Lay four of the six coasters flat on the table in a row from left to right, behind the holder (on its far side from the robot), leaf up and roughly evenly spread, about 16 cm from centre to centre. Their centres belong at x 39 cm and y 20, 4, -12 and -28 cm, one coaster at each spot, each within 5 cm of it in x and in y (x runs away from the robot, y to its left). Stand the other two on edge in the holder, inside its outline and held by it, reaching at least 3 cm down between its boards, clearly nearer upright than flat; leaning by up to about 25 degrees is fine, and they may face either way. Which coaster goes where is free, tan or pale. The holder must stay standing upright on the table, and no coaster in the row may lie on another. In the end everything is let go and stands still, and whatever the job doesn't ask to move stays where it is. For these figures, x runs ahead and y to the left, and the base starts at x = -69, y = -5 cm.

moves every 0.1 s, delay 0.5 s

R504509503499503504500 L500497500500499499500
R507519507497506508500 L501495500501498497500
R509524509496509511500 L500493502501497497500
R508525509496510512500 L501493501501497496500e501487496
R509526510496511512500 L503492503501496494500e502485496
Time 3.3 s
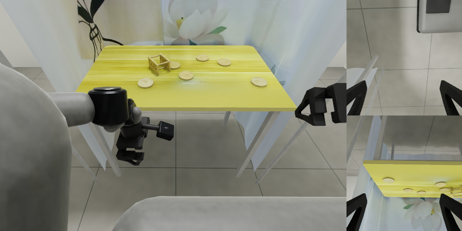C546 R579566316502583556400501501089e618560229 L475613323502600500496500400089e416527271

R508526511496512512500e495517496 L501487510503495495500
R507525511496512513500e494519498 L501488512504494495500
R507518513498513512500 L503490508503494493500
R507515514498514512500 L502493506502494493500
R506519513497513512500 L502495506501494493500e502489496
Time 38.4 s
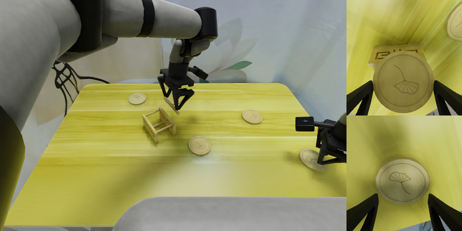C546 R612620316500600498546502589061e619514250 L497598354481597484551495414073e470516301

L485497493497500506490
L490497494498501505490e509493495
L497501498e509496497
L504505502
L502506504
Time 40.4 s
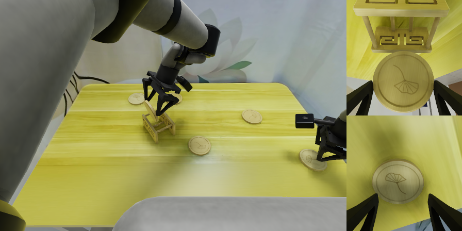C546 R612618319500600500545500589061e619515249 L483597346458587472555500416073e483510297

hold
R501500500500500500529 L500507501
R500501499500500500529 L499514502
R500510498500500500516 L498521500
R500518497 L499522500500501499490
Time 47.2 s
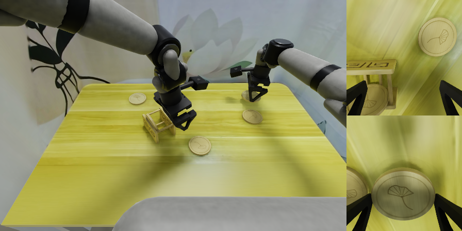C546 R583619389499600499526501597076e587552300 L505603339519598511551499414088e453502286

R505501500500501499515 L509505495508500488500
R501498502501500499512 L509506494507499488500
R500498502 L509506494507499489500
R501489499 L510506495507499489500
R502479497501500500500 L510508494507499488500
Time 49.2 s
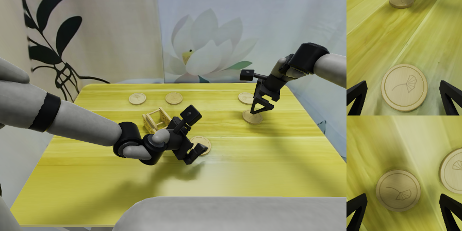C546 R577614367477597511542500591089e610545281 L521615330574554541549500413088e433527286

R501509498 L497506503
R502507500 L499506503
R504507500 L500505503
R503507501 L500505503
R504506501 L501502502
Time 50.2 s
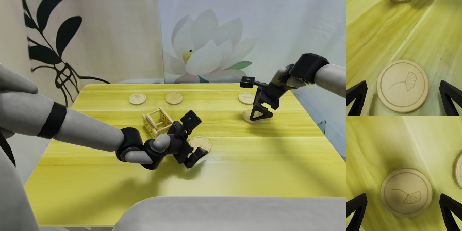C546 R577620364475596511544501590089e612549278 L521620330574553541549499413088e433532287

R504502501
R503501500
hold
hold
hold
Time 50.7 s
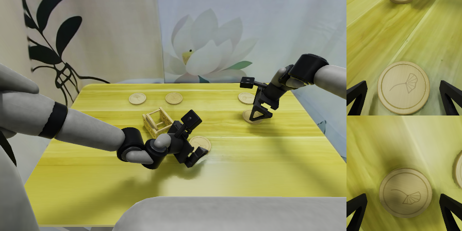C546 R577620365476596511544500590089e612549278 L521620330574553542550500413089e433532287

hold
R500505500 L499504499
R500511499 L498507498
R502513499 L499507498
R500512499 L501507498
R499508500 L501506499
R499505500 L501505499
R500502500500500500493 L501503499e496508498
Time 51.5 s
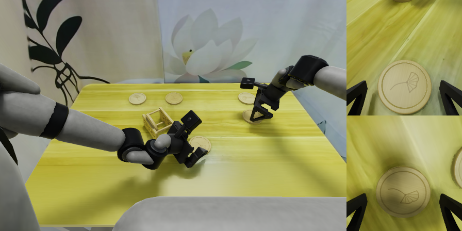C546 R578622365477596512544499590089e612550278 L521621331573554542550500413089e433533288

R500501500500500500493 L500503499e495508497
R500500501500500500476 L497504499
R500500501500500500480 L497504497
R500496500500500500487 L499501497500501499493
R500491500500500500487 L500499497500501499493
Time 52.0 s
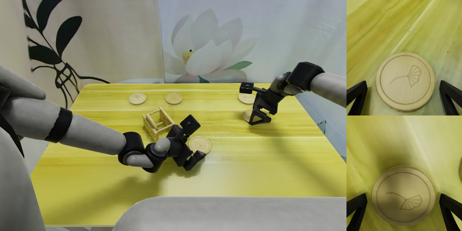C546 R578626365477596512544500590086e611552278 L521625331573553542549500413089e434536288

R500481500500500500487 L499499498500501500474
R500474499 L499499498500501500478
R500478500 L499499498500501499486
R499490500 L499494499500501499486
R499497499 L499489500500501499486
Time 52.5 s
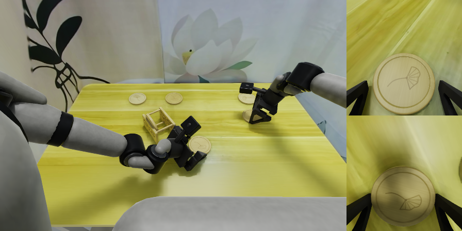C546 R578626365477596512544500590076e611551278 L521626330574553542550500413082e433538288

R498498498 L499486501e492493492
R499498498 L501484498e491493492
R499499498 L500486499
R499499498 L499491498
L500492499
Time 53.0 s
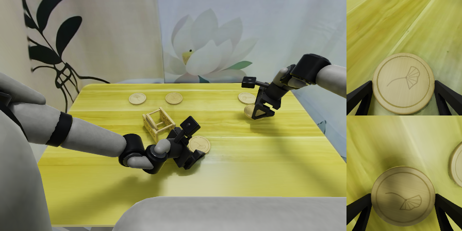C546 R579620365477597513544498590076e612549278 L521625331574553542550500413074e432538288

L500493498
L500494498
L500494498
L499494498
L500494498
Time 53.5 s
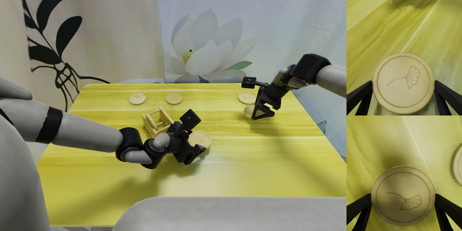C546 R579620364477597512544500590076e612549278 L521619331574552543549501413074e430535285

L499497499e495500496
L500498498e496502496
hold
L501500497
L501500498
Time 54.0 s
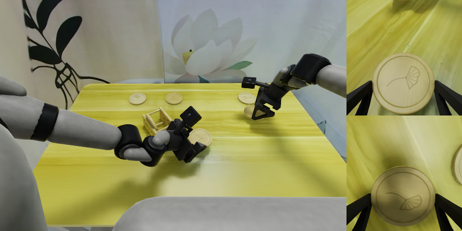C546 R579620364477597511544500590076e612549278 L521616331574552543549501413074e430533284

L501500498
hold
hold
hold
hold
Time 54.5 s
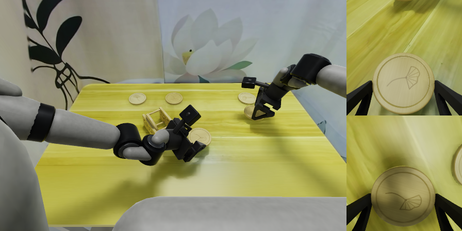C546 R579620364477597511544500590076e612549278 L520615331574552543550500413074e429532283

R490498507 L497492501497500504490
R481497514 L493484502495499508490
R472497521 L490478508495499510490
R470500522 L488482510495499511490
R473501520 L488487508495499510490
R473500520 L490489506494499510490
R472500522 L490490507494499511490
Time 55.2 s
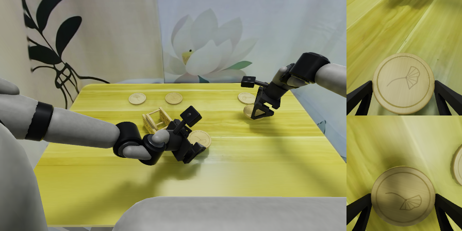C546 R577619366477597511545500589076e611549279 L520615329572557539549499413074e428530283

R471500522 L492489508494500510490
R469500522 L493490506494500510490
R470500523 L491492507494499511490
R471500521 L492492506494499510490
R469502521 L491491507493500512490
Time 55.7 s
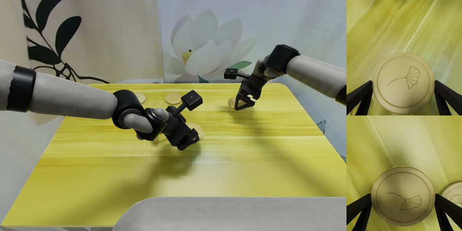C546 R564618376476596512545500589076e601552290 L513608333558574533550499414074e430519280

R469504522 L489491507491500514490
R474508517 L489489509491500515490
R480508512 L490489508491500515490
R490511507 L490490507491500515490
R497513503 L490490507491500515490
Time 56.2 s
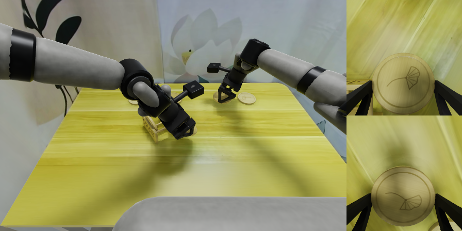C546 R550618387477597511545500589076e586554300 L508605335542587524551499414074e435512281

R499511501500500499515 L489489507491500516490
R501508501500500499515 L489489508491500516490
R499506501501499500511e499508499 L489489510492500516490
R500504501e500507499 L488489510492500516490
R499503498 L486489510491501515490
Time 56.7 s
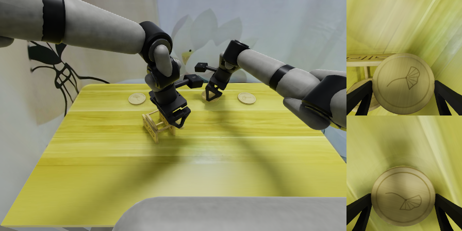C546 R541622393476597511545500590076e574555305 L499600339513599506552498415074e447507288

R501500498 L484489510491501515490
R501495499 L484492511493500513490
R500493498 L487495510496500510490e532494499
R500494498 L491495509498501507490e526495498
R501491500 L500500507499502503490
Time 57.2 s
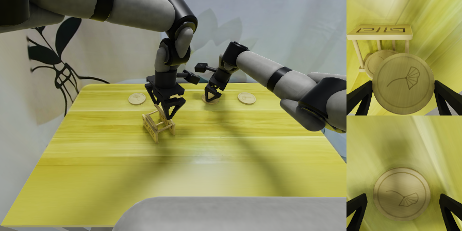C546 R541623394476596513545499589089e573556305 L492595342487599490553498415074e460505293

R501491500 L504505505
R500493499 L505508503
R500496499 L503508502
R500497499 L502507503
R500496499 L502506503e507500500
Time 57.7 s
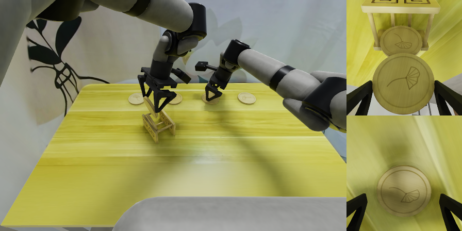C546 R541620394476596512545500590089e575555305 L484593347469593479555499416074e473504294

R500495499 L502505503e508499499
R500496499 L503505502
L503501504
L502501503
R500502499 L502501503
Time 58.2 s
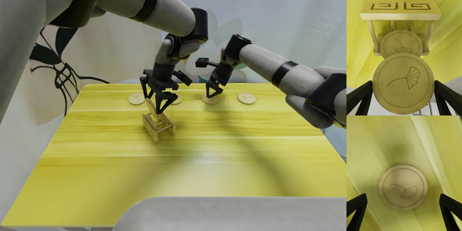C546 R541617394476596512545500590089e575553305 L484596347470593479554498416074e475506295

L502500503
L502500503
L502500502
hold
hold
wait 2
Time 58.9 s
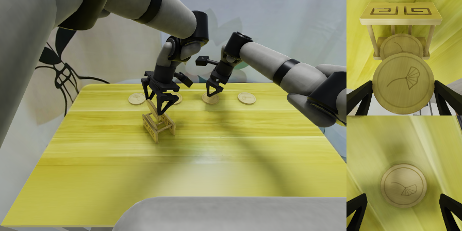C546 R541615393476596512544500590089e576552305 L485597347469593479554499416074e476506296

R501491500 L500507501
R501483500 L499514502
R501474501 L499520501
R500469502 L501523499
R500466501 L501521499
R500463501 L501519499
R501476501 L501514499
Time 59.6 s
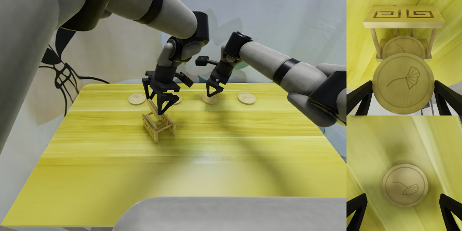C546 R541613393476597511544501590089e576551305 L485599349469593481553500415074e476508297

R500491501 L502512499
L502508499
R500502499 L502506499e504500499
R500502499 L502502500501500499514e505497498
R500502499 L500498501501501500512
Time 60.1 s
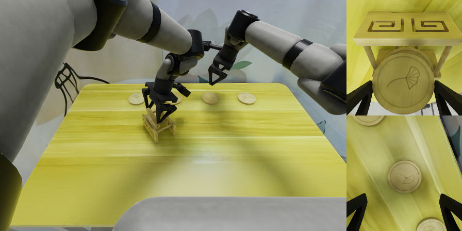C546 R541597394477596513544499590089e577544305 L483609348468593480553500415074e476513300

R500502499 L501496502500500500509
L500498500
L500491499500500500505
L498484498500500500505
L499473499
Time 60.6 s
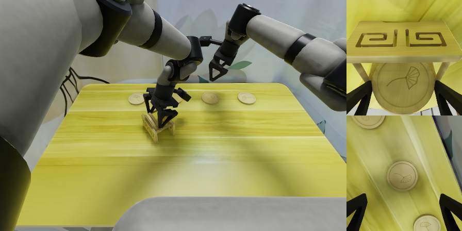C546 R541597394477596513544498590089e577543305 L484612348470593481553500415084e477515300

L497470500
L497472501
L497484500
L497488499
L496487499
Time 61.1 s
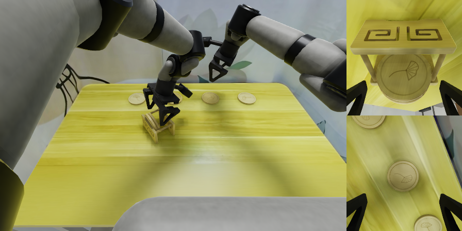C546 R541597394477596513544499590089e577543305 L485608348470593481553500415089e477512299

L497486499
L497487500
L497490499
L497492500
L498495500
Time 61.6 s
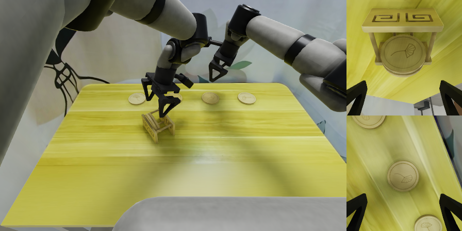C546 R541597394477596513544499590089e577543305 L485598348470593481553500415089e478505295

L498498499
L498499499
L498499499
L498499499
L498499499
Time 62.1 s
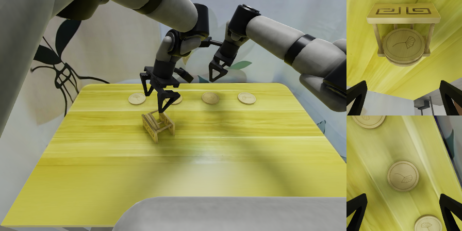C546 R541597394477596513544499590089e577543305 L485594348470593481553500415089e478503293

L498498500
hold
hold
hold
hold
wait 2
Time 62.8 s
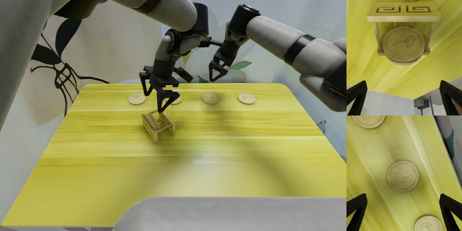C546 R541597394477596513544499590089e577543305 L484593348470593481553500415089e478503293

hold
hold
hold
hold
hold
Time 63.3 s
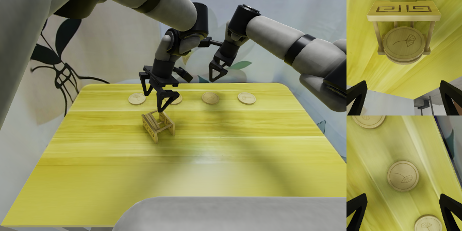C546 R541597394477596513544499590089e577543305 L484593348470593481553500415089e478503293

hold
hold
hold
hold
hold
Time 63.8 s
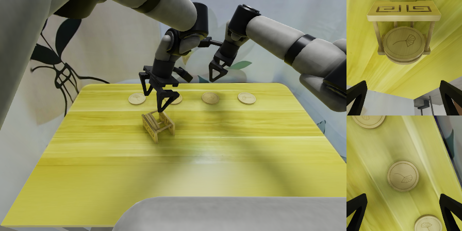C546 R541597394477596513544499590089e577543305 L484593348470593481553500415089e478503293

done
